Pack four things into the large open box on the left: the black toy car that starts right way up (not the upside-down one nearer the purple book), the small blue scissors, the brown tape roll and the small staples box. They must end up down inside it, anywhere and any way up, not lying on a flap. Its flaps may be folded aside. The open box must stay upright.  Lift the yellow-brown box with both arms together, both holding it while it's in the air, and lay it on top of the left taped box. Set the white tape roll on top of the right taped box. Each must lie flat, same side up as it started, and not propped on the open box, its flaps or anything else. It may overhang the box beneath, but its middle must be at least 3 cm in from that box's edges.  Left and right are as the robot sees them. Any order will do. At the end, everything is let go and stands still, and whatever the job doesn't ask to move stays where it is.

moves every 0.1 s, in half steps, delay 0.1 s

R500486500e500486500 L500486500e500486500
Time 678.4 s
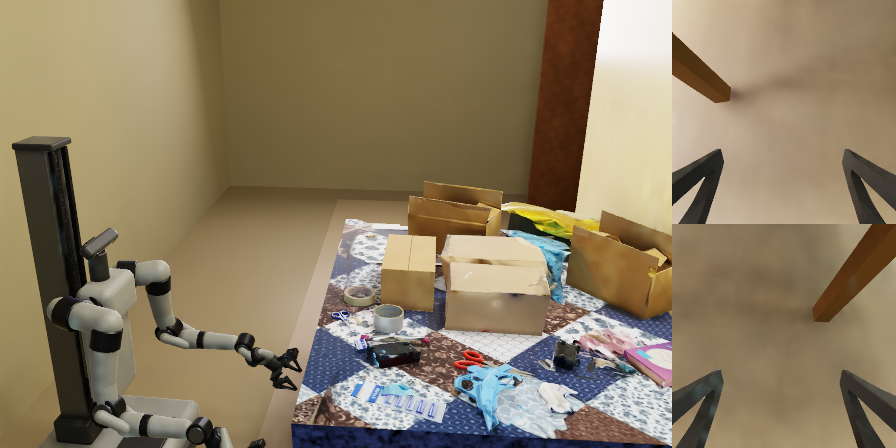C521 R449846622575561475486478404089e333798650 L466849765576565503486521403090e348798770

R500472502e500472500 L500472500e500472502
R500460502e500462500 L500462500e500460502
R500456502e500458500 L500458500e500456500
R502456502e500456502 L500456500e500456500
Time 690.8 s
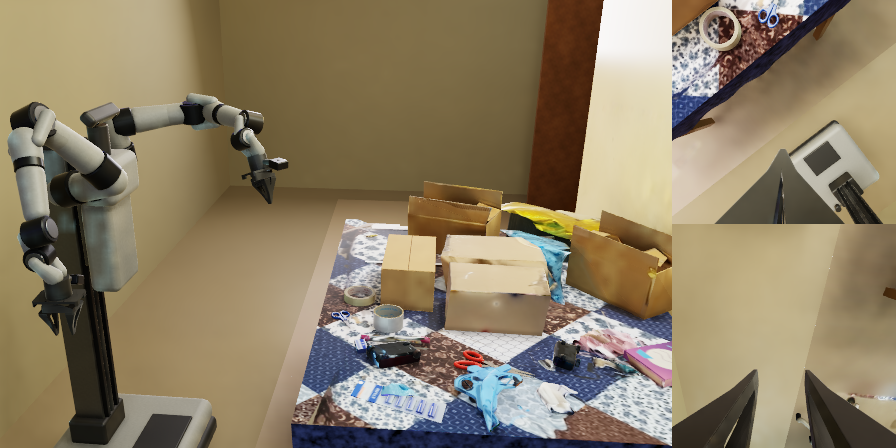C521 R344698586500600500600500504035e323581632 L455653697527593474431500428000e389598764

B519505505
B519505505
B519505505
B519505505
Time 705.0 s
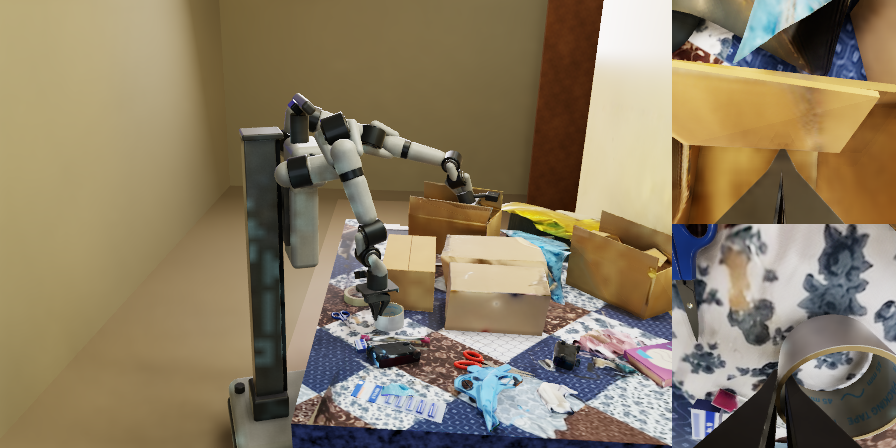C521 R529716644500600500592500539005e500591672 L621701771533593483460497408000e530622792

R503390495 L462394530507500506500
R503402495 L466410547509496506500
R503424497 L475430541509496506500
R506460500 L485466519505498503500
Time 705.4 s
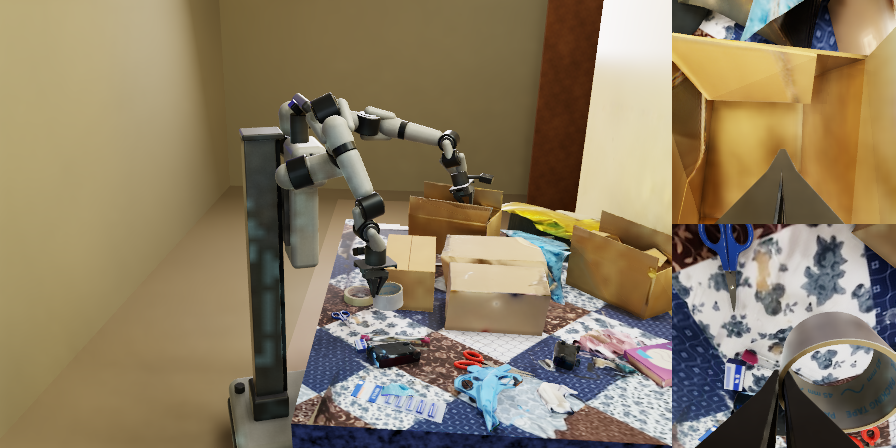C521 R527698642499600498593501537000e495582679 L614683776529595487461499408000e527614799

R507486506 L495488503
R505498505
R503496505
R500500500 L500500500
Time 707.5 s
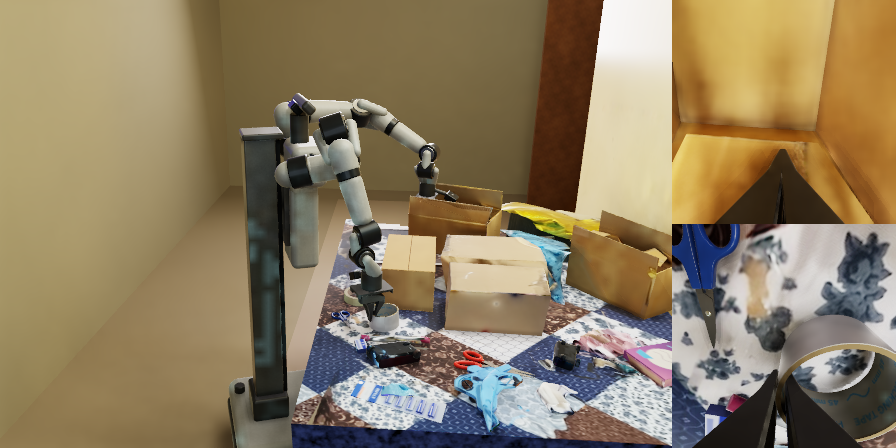C521 R526720644501600500593500538005e500594670 L580702790500600500460500408000e521607811

R497498497500500500495 L528452486
R499472498 L554414483497500495500
R498446501 L564396469496502493500
R501410496 L565402494493502488500
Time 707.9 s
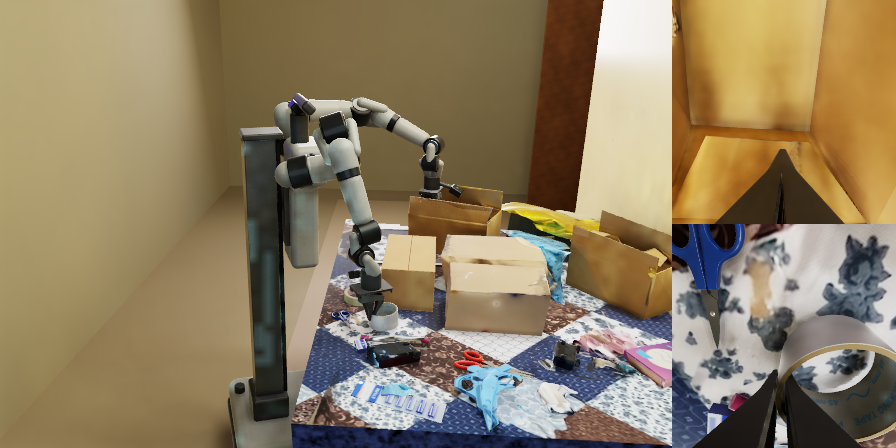C521 R525716644500600501592499538005e499591672 L588689789501600499461500408000e521606809

R502390492 L565414520492502482500
R503402495 L552450556494498490500
R505424495 L545476583
R506460500 L532494578
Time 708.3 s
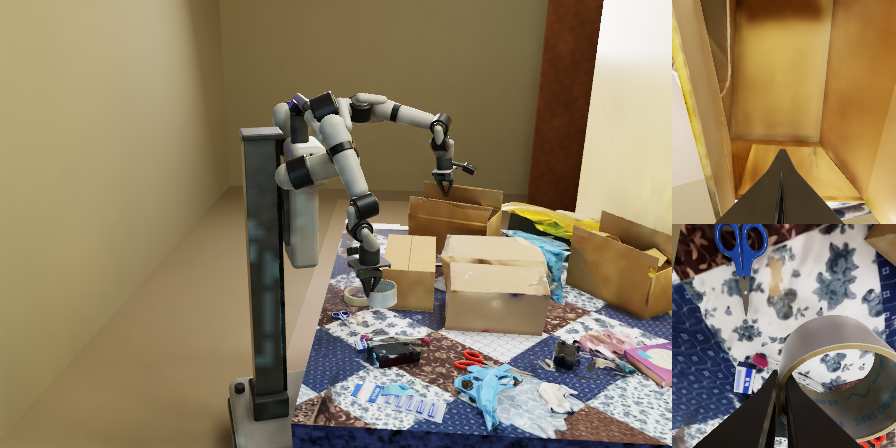C521 R524698642500600499593501537005e494582679 L601677798511599497460501408000e521604805

R505484503 L524504562
R503496505 L512478536
R503498505 L502450525
R503496503 L492432516
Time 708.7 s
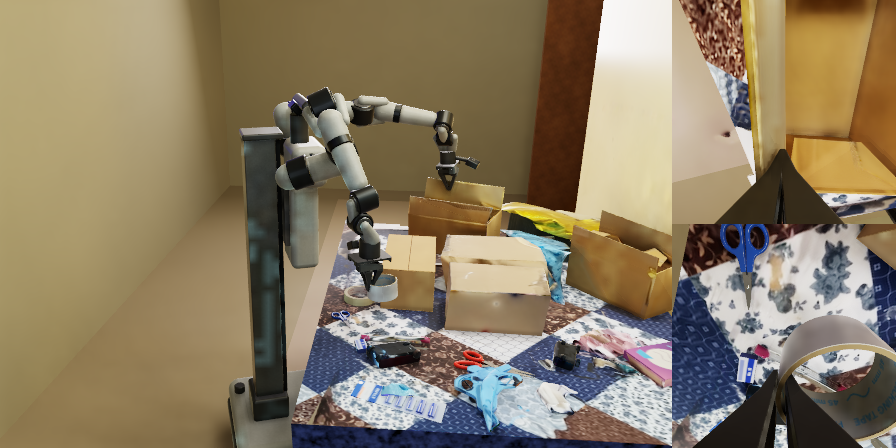C521 R524697643500600499593501537005e493580681 L603675808508600495460498408000e522604805

R503496503 L488422516
R503498503 L489452512
R503498503 L495480503
L497498497
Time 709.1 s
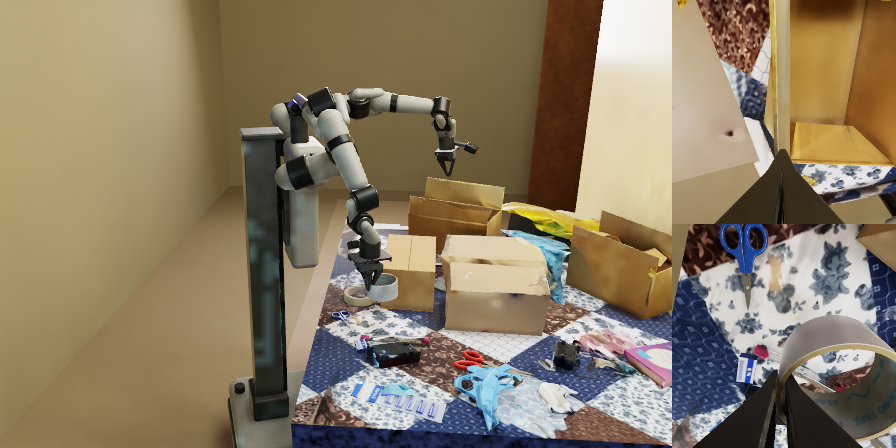C521 R524696643500600499593500537005e493580681 L602664810510599496460500408000e519599805

L496502499
hold
hold
hold
hold
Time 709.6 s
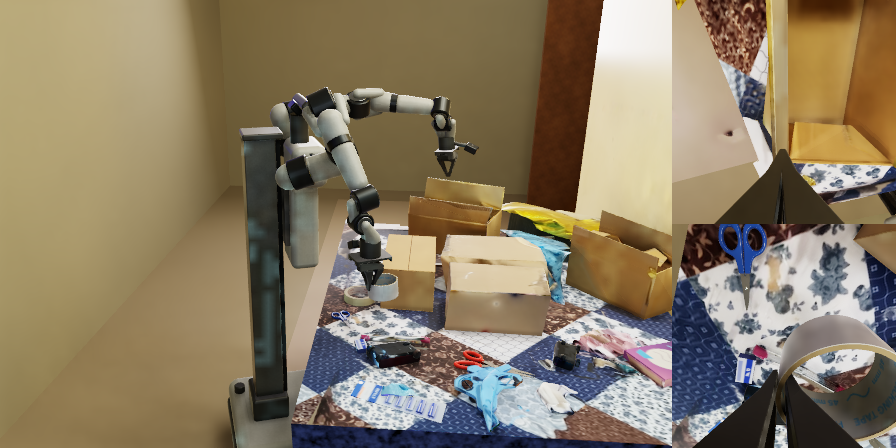C521 R524696643500600499593500537005e492579682 L602665810509599495460499408000e518599807

hold
R500462500 L473496518499504498540
R500428500 L446492536497510495540
R544414497 L423480567497512489540
R585422498 L415466586498512485540
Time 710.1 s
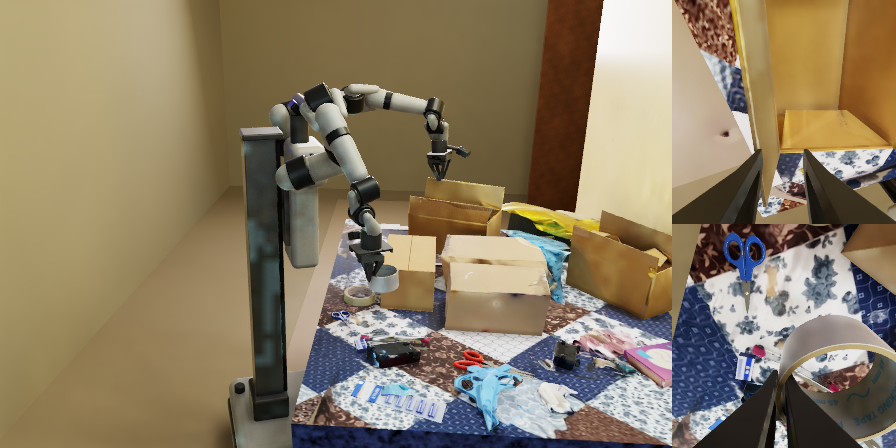C521 R527686644500600500593500537005e492577684 L591666814509599492453497412044e509594818

R614452506 L405470584496512484526
R611482511e532516477 L406472578494514484512
R616500513e538528464 L405472573493514486500
R622504514500502502495 L404470571493516486500e364488557
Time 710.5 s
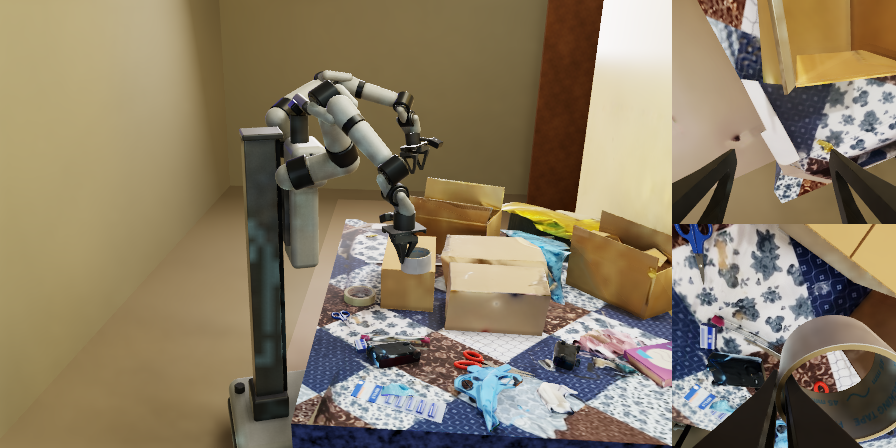C521 R553678647501600500592500538005e497578684 L570664830515598487444497417070e485586835

R621504510 L404472569493516486500e362500548
R619506511 L404476571493514486500
R619508509 L403476573493514486500
R619510509 L403476566493516486500
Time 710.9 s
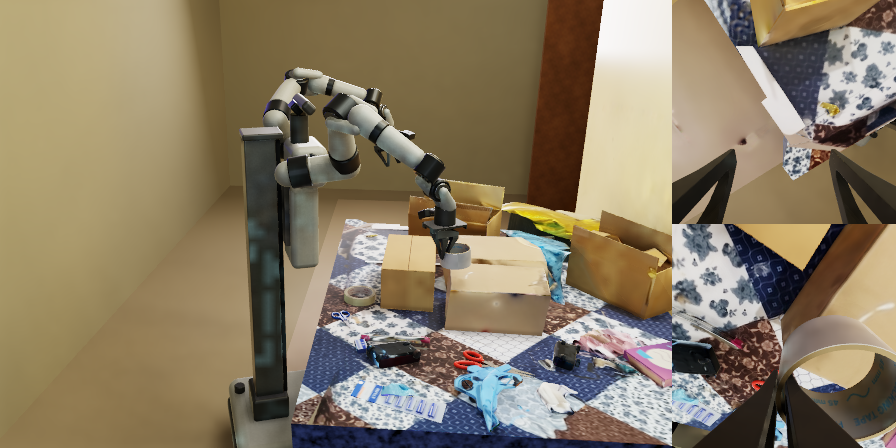C521 R581676651501600498592500539005e508587677 L550661843520596480434498425070e459587842

R597526506 L422476555495514488500
R580542503e544586457 L440478543497510489500
R535562499501504504495e527570466 L474484520498506491500
R505570495 L495488503
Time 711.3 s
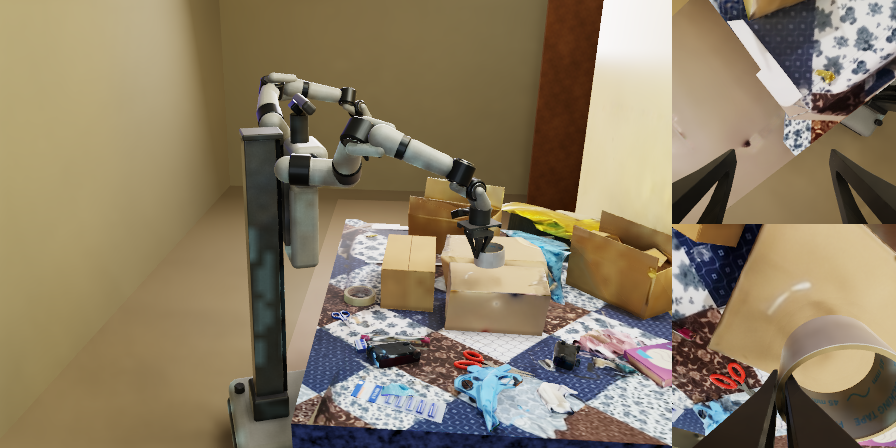C521 R600680655502600500592498539005e517599671 L536659853524594476430500429070e441591842

R490558489 L505490497
R498538493 L505492495
R499520496500502500522 L505492495
R501508496500500500522 L505492497
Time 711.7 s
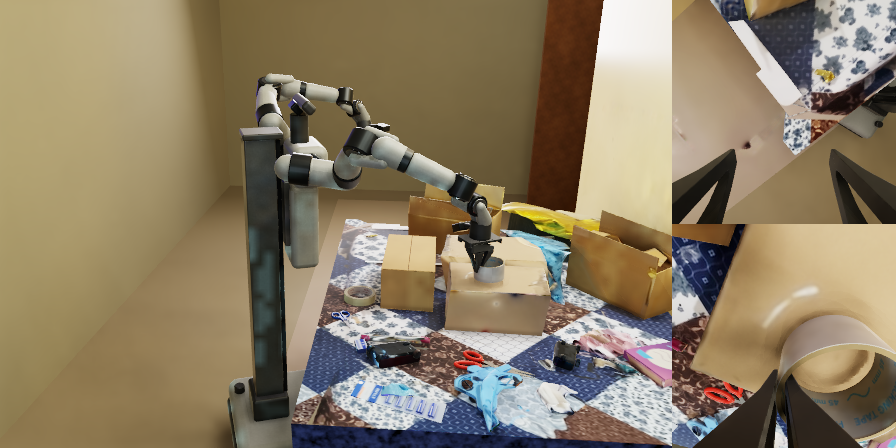C521 R598688653499600499593501538009e519604669 L536659853524594476429500429070e440592842

R501504496500500500517 L505492497
R499506496 L504494499
R499506496 L502496499
R499506496
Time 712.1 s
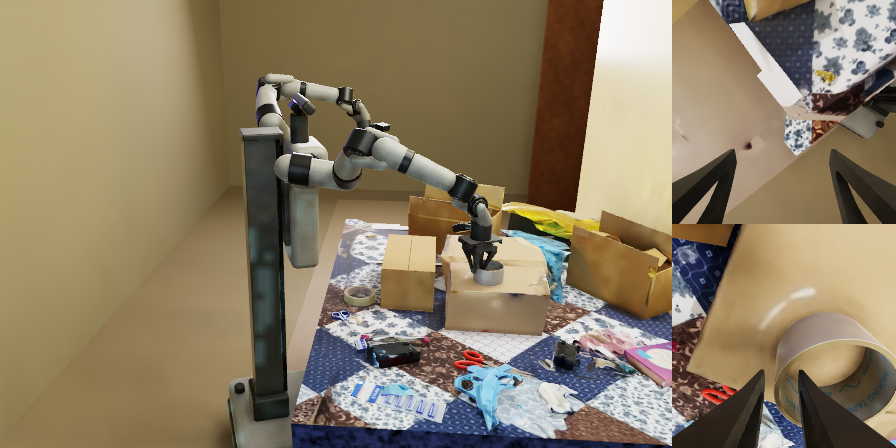C521 R598688653499600499593501538025e519605669 L536658853524594476429500430070e440592842

R499502496
R499500496
hold
hold
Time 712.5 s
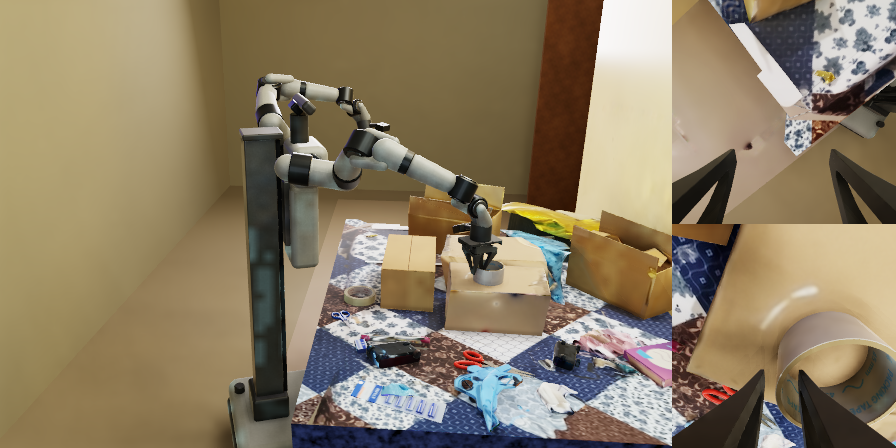C521 R598689653499600499593501538025e519605669 L536658853524594476429500430070e440592842

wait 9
R500466500
R500434500
R467432500502502499516
R431448497504502499516
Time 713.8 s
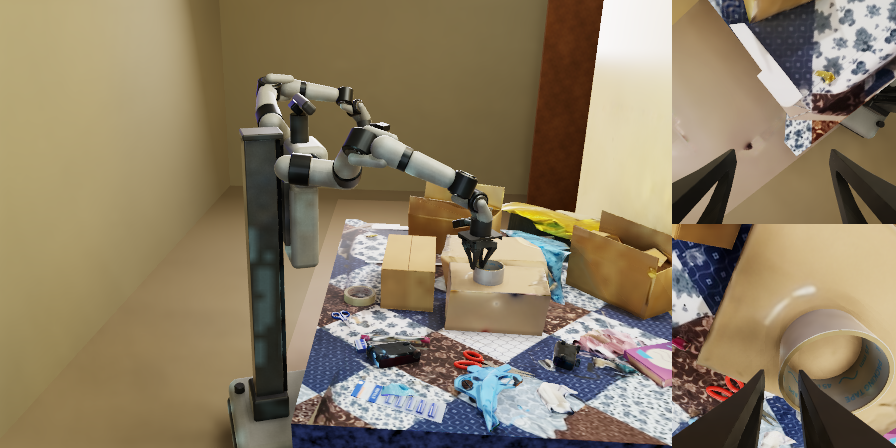C521 R595681652499600500593501537032e516600670 L536658853524594476429500430070e440592842

R404488502508500500509
R398510503508500500500
R390524501508500502500
R391524499508500500500
